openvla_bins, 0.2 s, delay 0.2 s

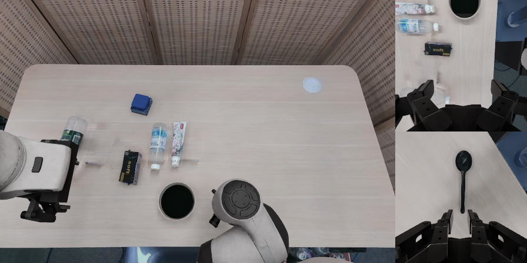R 81 236 713, 1 35 94, -61 74 -27, 24. L -272 112 479, 1 36 93, -1 93 -36, 85. Camera 808, 0 -37 -93

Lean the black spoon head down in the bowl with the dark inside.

128 129 132 127 128 128 71 128 128 128 128 128 128 255
